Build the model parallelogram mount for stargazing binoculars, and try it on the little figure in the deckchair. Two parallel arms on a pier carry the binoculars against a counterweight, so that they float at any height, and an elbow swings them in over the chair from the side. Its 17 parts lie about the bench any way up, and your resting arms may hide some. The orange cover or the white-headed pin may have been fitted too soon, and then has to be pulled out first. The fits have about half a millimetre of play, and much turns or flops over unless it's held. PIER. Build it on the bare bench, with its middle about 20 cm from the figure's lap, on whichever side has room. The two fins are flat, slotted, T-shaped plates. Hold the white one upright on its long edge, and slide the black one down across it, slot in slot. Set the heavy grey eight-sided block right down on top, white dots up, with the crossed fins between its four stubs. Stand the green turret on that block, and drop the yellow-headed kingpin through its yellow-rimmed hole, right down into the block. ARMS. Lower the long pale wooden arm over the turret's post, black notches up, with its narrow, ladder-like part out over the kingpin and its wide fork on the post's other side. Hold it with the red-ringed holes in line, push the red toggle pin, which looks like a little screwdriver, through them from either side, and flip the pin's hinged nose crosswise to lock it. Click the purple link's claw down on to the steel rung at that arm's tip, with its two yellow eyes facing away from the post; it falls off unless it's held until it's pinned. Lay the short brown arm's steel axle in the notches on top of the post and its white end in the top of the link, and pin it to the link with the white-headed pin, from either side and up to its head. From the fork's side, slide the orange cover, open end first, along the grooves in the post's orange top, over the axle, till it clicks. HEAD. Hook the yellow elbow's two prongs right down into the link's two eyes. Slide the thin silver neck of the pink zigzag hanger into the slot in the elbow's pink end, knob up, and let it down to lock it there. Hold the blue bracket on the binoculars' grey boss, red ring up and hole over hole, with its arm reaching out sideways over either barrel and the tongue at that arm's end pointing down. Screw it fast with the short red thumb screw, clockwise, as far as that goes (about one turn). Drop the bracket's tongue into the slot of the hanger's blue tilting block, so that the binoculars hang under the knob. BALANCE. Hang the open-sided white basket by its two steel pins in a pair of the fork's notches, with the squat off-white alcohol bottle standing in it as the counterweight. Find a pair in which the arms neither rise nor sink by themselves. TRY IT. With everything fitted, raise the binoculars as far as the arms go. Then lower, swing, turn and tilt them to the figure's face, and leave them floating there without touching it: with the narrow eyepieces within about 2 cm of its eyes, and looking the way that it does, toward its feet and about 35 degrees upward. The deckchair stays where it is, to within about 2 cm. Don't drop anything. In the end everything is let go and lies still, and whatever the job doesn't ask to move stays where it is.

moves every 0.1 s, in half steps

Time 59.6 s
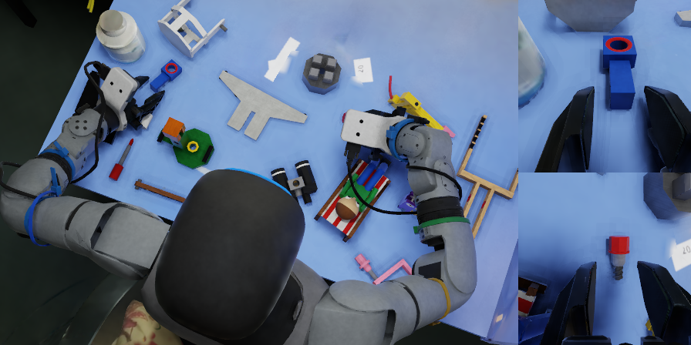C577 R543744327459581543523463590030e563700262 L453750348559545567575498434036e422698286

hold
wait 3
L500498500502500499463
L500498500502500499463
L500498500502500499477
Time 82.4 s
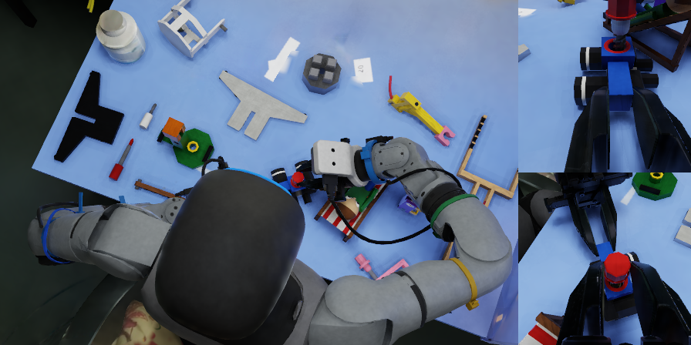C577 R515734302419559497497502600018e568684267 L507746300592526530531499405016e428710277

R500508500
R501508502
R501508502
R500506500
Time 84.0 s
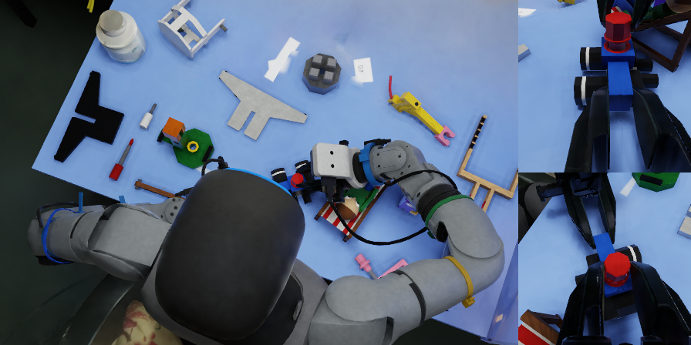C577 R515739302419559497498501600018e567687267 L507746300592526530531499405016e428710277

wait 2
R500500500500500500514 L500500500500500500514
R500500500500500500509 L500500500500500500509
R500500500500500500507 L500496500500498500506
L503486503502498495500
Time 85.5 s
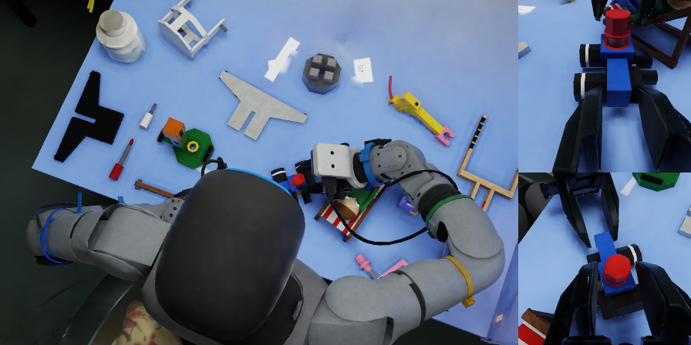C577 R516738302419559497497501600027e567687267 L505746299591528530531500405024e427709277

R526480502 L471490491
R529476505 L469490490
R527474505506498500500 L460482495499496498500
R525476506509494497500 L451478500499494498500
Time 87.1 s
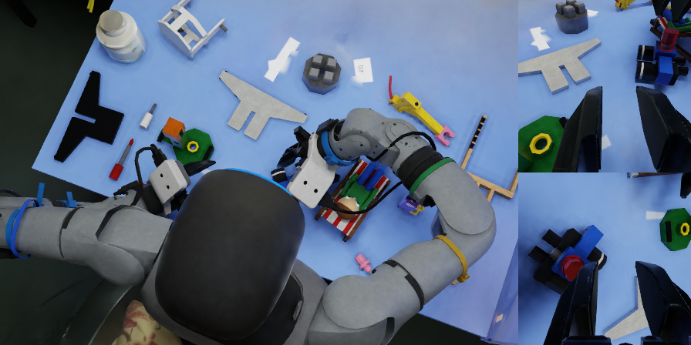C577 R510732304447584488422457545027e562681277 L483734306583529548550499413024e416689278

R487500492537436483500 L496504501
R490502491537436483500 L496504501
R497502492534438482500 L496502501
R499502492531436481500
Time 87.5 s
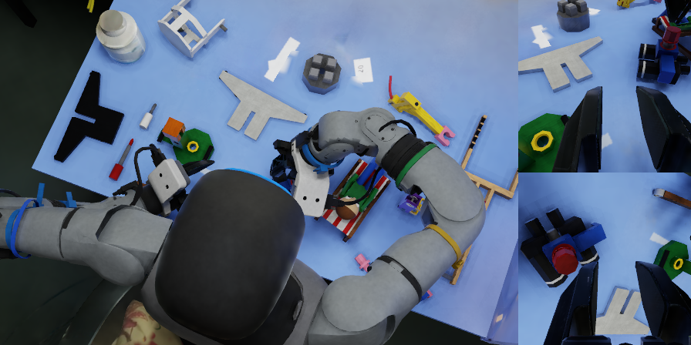C577 R508732302461591488408461503027e558680281 L483734306583529548551499414024e416689278

R506502494529436480500e477502520
R513504494528434478500e479504518
R519504500526436476500
R527504504526436472500
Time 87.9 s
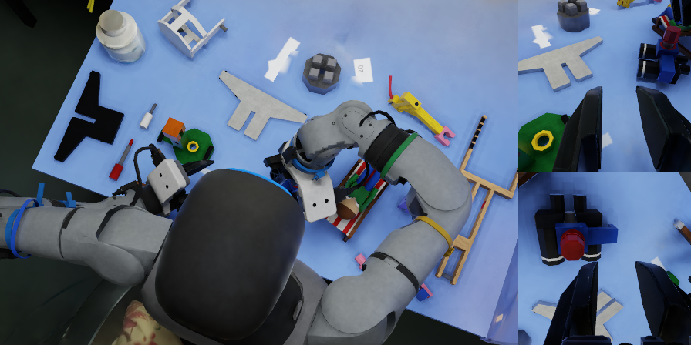C577 R509732301477597490411475461027e554679285 L483734306583529548551499414024e416688278

R530502507522442471500
R533500510520446472500
R529500509515456476500
R525500511514464478500
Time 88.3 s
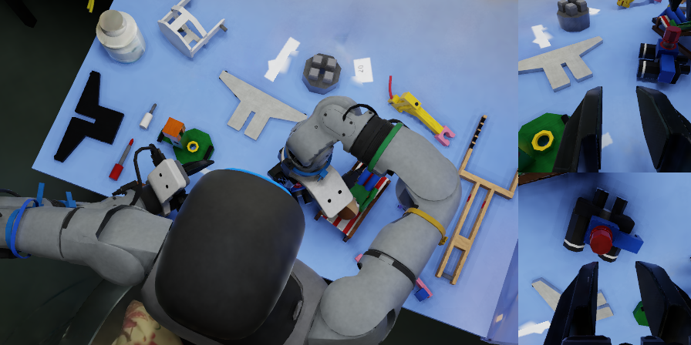C577 R514732302494600496425493434027e551677288 L483734306583529548551499414024e416688278

R518500509509474484500
R513500506507482489500
R508500504504490494500
R504500505
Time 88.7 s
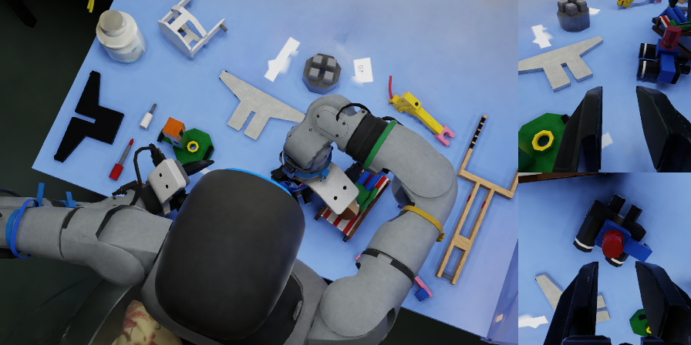C577 R516732302500600499432499427027e550677289 L483734306583529548551499414024e416688278

R501498504
R501500504
hold
hold
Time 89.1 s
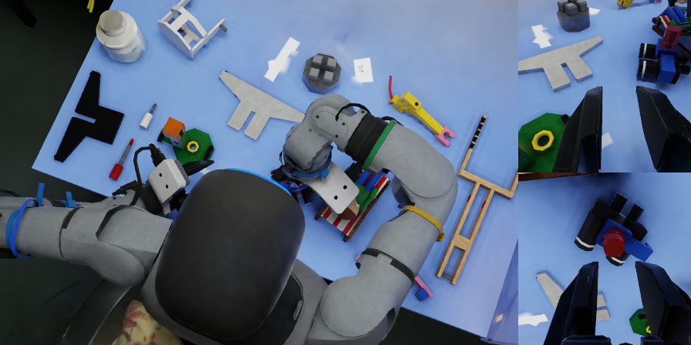C577 R516732302500600499433500426027e550676289 L483734306583529548551499414024e416688278

hold
hold
hold
Re499470503
Re493440504
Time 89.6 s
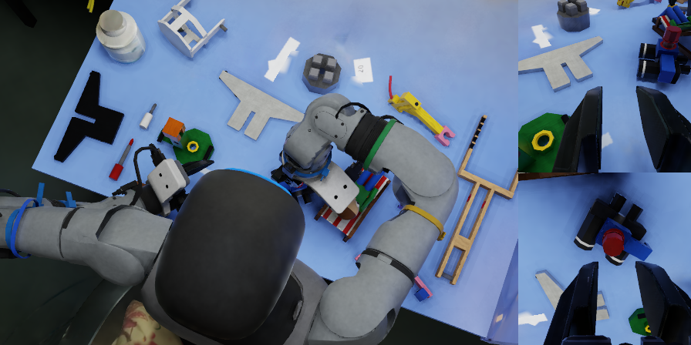C577 R516731303500600500433500426027e550675289 L483734306583529548551499414024e416688278

hold
R502508495
hold
R500494506
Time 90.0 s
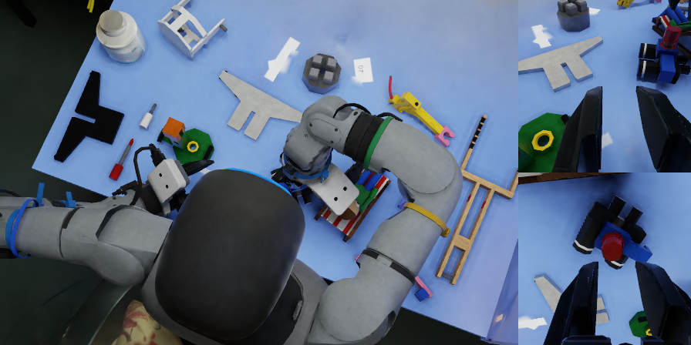C577 R516732302500600499433499426027e549671289 L483734306583529548551499414024e416688278

R500494506
R501498504
hold
hold
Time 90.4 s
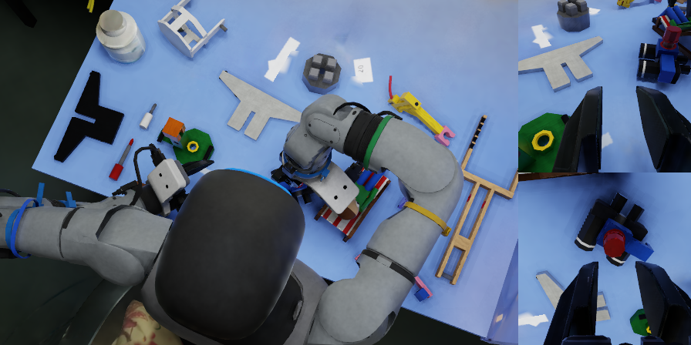C577 R516732302500600499433500426027e549669289 L483734306583529548551499414024e416688278

hold
hold
hold
R500508500
R502518499
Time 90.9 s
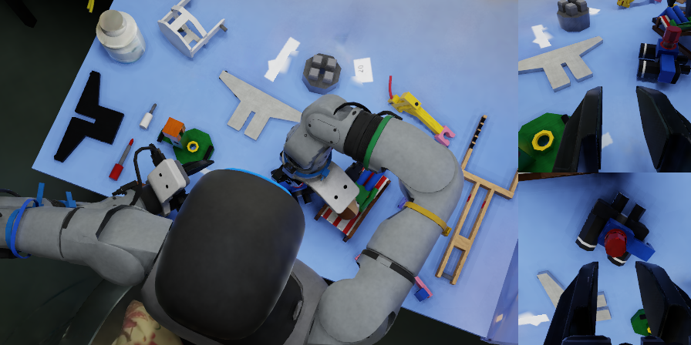C577 R516733303500600500432500426027e549670289 L483734306583529548551499414024e416688278

R501528497499500503500
R499534496
R497532499
R497528503
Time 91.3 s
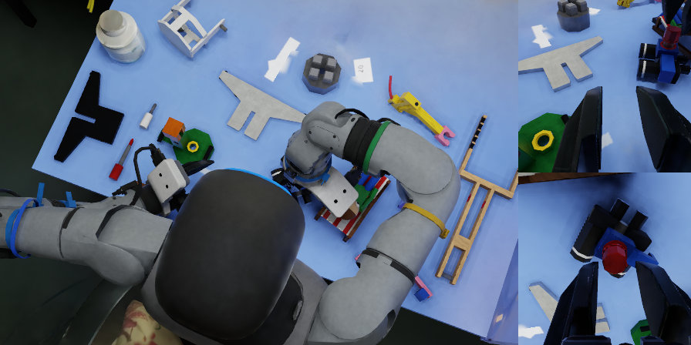C577 R516738302499600499433499426027e549674289 L483734306583529548551499414024e416688278

R499520503
R498516501
R497510499
R497506499
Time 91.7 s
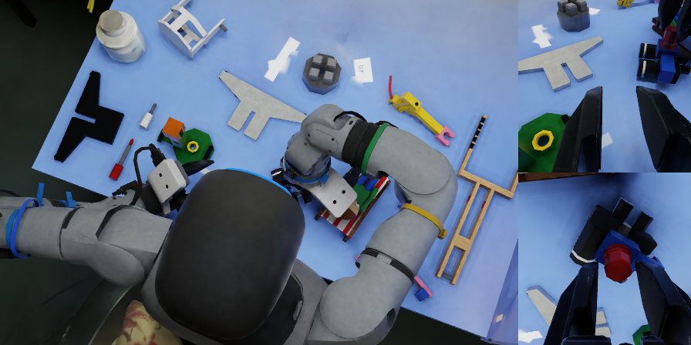C577 R516740302499600500433499426027e549676289 L483734306583529548551499414024e416688278

hold
hold
R497502497
R497502497
hold
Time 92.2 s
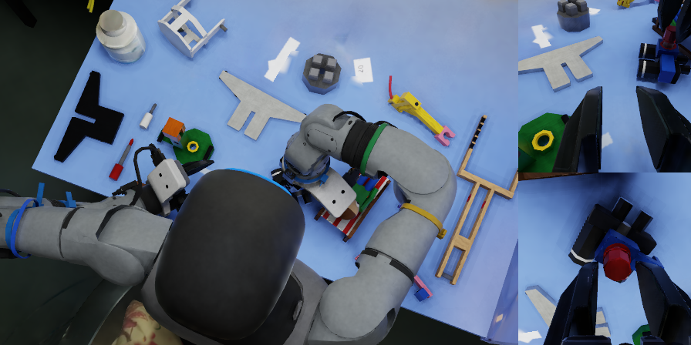C577 R516740302499600499433499426027e549676289 L483734306583529548551499414024e416688278

hold
hold
R500500500500500500472
R500500500500500500472
R500500500500500500482
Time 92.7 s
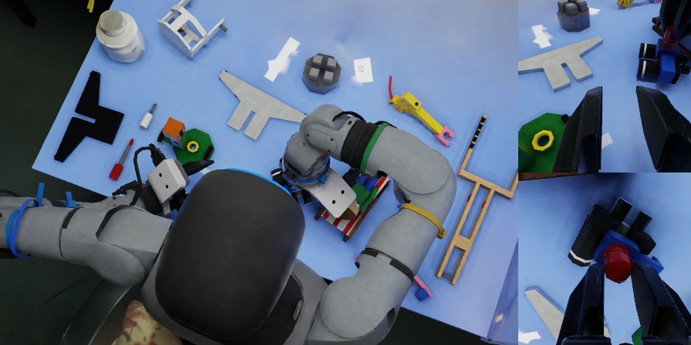C577 R516740302499600499433499426018e549676289 L483734306583529548551499414024e416688278

R500500500500500500482
R500500500500500500482
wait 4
R500500500498544501490
R502504499498590501490
R501506497496624501490
R501510496496632499490
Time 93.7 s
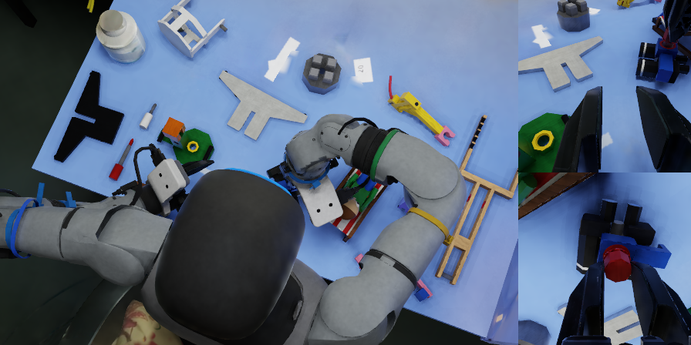C577 R516741302498600500406498466018e553677287 L483734306583529548551499414024e416688278

R499508498496634499490
R501506496496634499490
R501502496496634499490
R501500496496636501490
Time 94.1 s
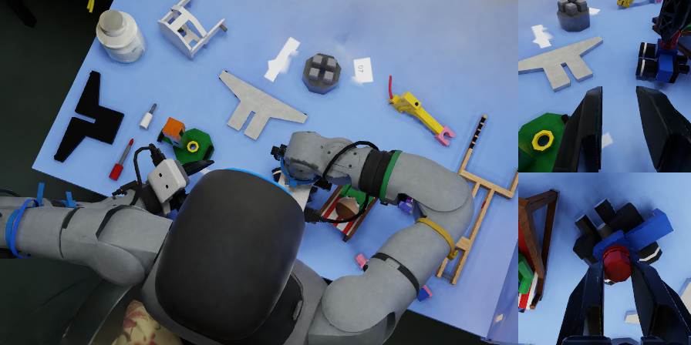C577 R516741303499600500409499542018e556682283 L483734306583529548551499414024e416688278

R501500497496636501490
R499498498496634501490e483522506
R501498497496632501490e474520515
R501500497498632501490
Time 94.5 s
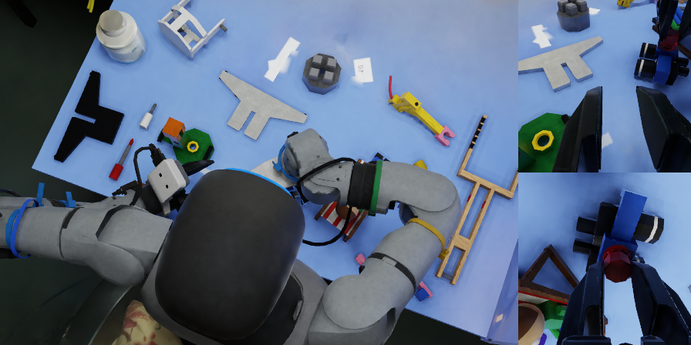C577 R515741302498600499466501594018e553687284 L483734306583529548551499414024e416688278

R504500499499588498490
R504502501500544500490
R504504501500512500490
R503508501
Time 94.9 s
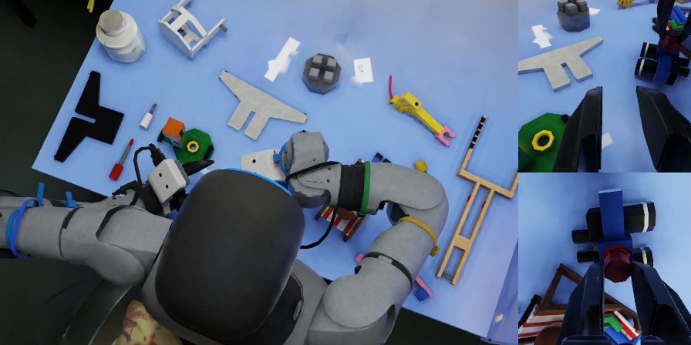C577 R516741302498600499494501600018e551689285 L483734306583529548551499414024e416688278

R500500500500500500490
R500500500
R500498500
R500498500
hold
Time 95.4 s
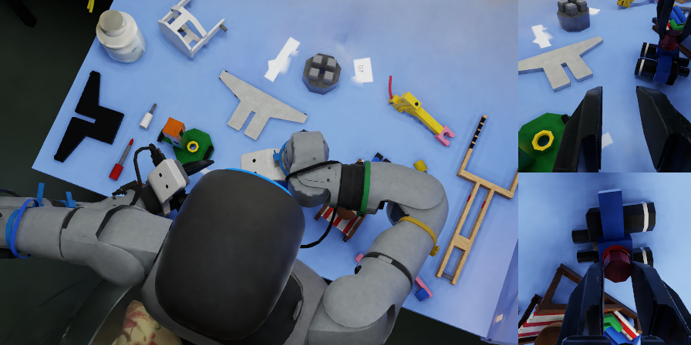C577 R516741302498600498494502600018e551689285 L483734306583529548551499414024e416688278

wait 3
R500500500500500500514
R500500500500500500512
R500500500500500500510
hold
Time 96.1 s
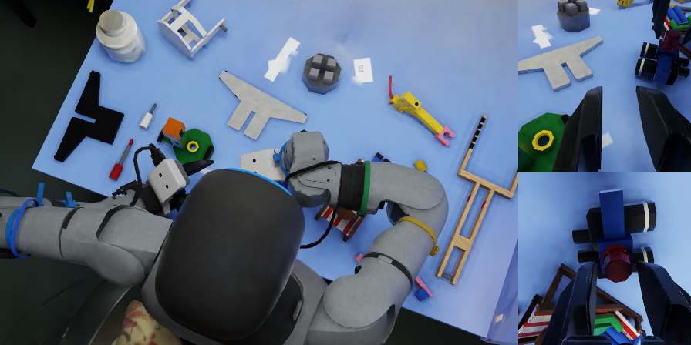C577 R516741302498600498494502600029e551689285 L483734306583529548551499414024e416688278

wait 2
R500500500502456499500
R500498500502410499500
R497500499501378502500
R492502494499368503500
